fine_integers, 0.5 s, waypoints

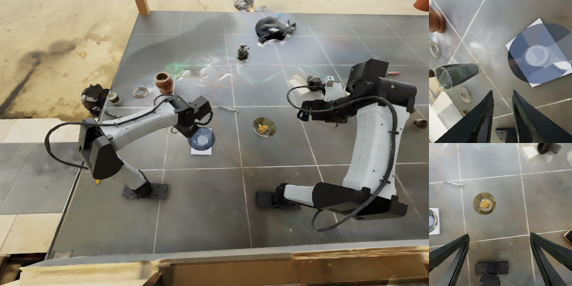R 274 -357 304, 46 0 -89, 2 -100 0, 98. L 270 148 147, 35 22 -91, -48 -79 -37, 32. Camera -95 1 750, 45 1 -89, 7 -100 3
27449,-35660,30438,30532,263,7357,9817,26959,14774,14702,-26784,8028,-3943,3243

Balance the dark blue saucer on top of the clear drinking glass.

27458,-35659,30453,30529,262,7369,9820,20179,5642,10423,-19249,12195,-6520,2712
